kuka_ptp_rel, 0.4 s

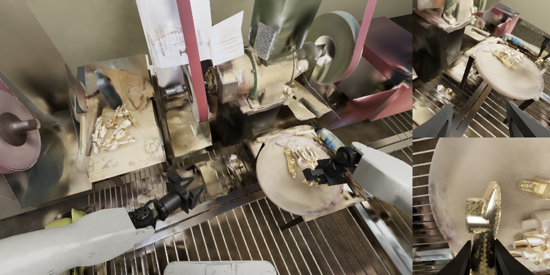R joints -13 -58 42 90 27 -11 67, 456 -402 173, -2 4 -100, 99 15 -1, 22. L joints 26 62 -83 -113 63 -18 -8, 405 90 286, 64 -71 -29, -64 -70 31, 55. Torso joints -447. Base. Camera 160 61 963, 54 0 -84, -1 -100 0

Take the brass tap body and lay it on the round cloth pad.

R: PTP_REL {A1 -0.64, A2 5.00, A3 2.87, A4 -8.39, A5 4.03, A6 3.72, A7 -3.66}
R: GRIP(0.0)
L: GRIP(55.9)
